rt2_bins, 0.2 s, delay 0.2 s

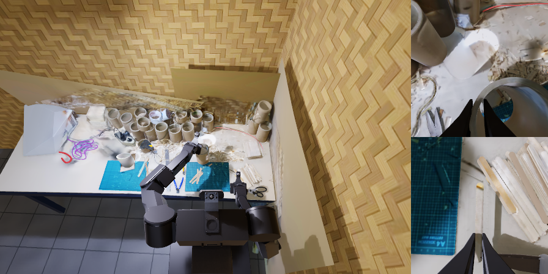R 357 -182 44, 56 0 -83, -1 -100 -1, 8. L 595 73 153, 57 -25 -78, -39 -92 2, 13. Camera -193 19 1435, 56 0 -83, -1 -100 -1

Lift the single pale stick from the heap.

0 128 128 132 128 123 129 240 114 119 128 129 128 120 255
